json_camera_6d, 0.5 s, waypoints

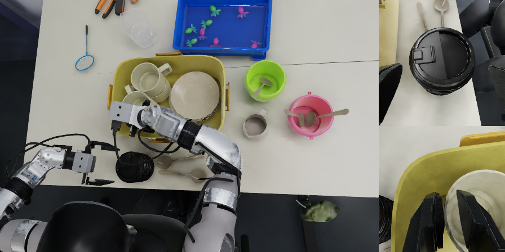R -175 -20 788, -61 1 79, 15 -98 13, 21. L -218 115 783, 87 19 45, -13 98 -15, 83. Camera 874, -18 -16 -97
{"right": {"position": [-0.175, -0.020, 0.788], "rotation": [-0.780, -0.198, -0.594, 0.153, -0.980, 0.127], "gripper": 0.021}, "left": {"position": [-0.218, 0.115, 0.783], "rotation": [0.467, -0.074, -0.881, -0.133, 0.979, -0.153], "gripper": 0.083}}

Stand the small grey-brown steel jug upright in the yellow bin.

{"right": {"position": [-0.178, -0.024, 0.768], "rotation": [-0.776, -0.209, -0.595, 0.160, -0.978, 0.136], "gripper": 0.022}, "left": {"position": [-0.218, 0.115, 0.783], "rotation": [0.467, -0.075, -0.881, -0.133, 0.979, -0.154], "gripper": 0.083}}
